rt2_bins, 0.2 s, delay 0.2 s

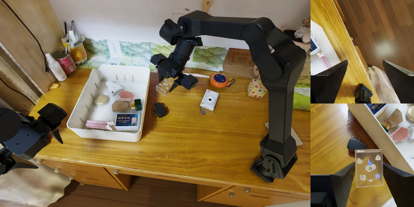R 243 -51 101, -24 30 -92, 59 80 11, 45. L -80 229 164, -11 -24 -97, -91 42 0, 70. Camera -186 -62 566, 59 8 -81, 13 -99 0

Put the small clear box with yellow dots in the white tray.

0 111 170 136 141 130 105 255 128 128 128 128 128 128 46
